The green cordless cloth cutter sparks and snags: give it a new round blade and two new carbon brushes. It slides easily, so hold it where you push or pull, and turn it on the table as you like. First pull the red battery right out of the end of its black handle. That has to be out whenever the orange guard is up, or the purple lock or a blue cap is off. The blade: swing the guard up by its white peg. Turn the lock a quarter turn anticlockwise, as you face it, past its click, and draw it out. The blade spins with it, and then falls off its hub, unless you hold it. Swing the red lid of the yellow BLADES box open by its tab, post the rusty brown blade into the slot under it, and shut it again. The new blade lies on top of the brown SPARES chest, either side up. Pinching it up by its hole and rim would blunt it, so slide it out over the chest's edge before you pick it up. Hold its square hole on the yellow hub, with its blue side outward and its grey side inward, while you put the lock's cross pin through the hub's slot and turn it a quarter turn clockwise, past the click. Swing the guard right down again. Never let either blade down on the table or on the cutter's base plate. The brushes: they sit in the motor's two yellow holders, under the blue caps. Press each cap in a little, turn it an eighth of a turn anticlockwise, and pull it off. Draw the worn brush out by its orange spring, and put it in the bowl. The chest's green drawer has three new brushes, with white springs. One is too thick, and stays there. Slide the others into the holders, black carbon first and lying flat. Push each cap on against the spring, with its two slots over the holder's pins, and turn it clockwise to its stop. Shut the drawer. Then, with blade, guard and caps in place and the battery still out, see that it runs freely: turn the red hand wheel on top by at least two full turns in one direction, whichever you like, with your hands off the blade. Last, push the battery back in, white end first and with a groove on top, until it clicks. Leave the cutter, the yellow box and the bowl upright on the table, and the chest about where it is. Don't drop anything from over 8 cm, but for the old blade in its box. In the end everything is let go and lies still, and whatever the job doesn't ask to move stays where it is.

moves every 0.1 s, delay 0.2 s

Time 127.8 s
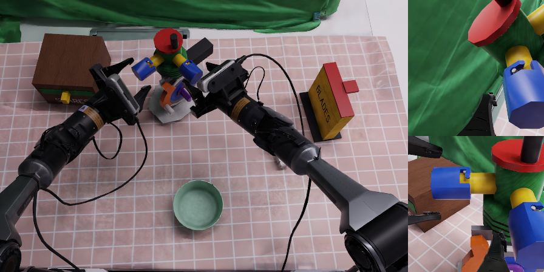C569 R501674356438533571575499566062 L471676357556523580547571447061

R493507507 L502503509
R493507507 L502503508
R496506505 L500503505
R498505502 L499502503
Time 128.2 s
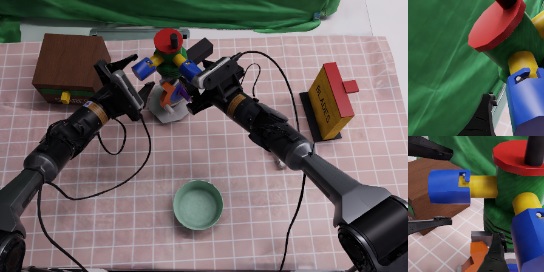C569 R499675358438533571575499566062 L473676359556523580547571447061

R499505501 L498501501
R499504501 L498501501
R499504501 L498501501
R499504501 L498501501
R499504501499500500460 L498501501500499501460
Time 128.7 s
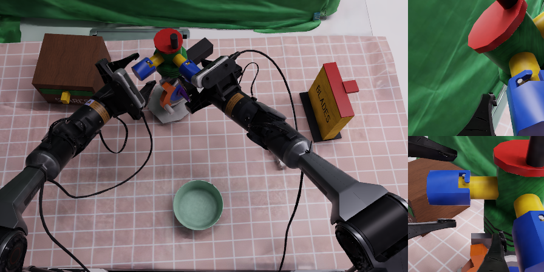C569 R498676358438533571575499566062 L473677360556523580547571447061

R499503500499500500460 L499500501500500501460
R500501500500500500460 L499500500500500500460
R500500500500500500466 L500500500500500500466
R500500500500500500466 L500500500500500500466
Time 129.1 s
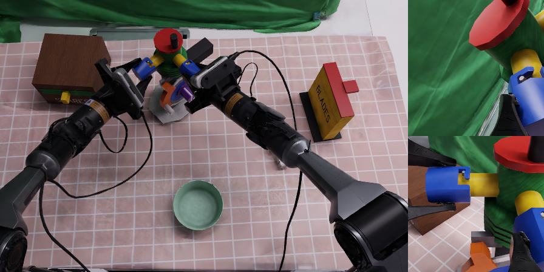C569 R498677359438534571575499566035 L473677360555523580547571447035

R500500500500500500466 L500500500500500500466
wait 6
R499500501 L500500499500503500490
R498500502 L501500498500506500490
R497500503 L502500498500508499490
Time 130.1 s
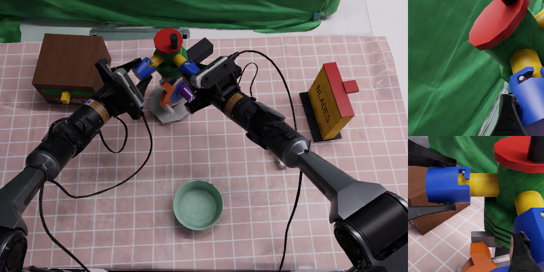C569 R498677359438534571575499566035 L473677360555524580547571447035

R496500505 L504500496500510499490
R495500505 L505500495500510499490
R494500505 L506500495500511499490
R495500503 L506500494500508499490
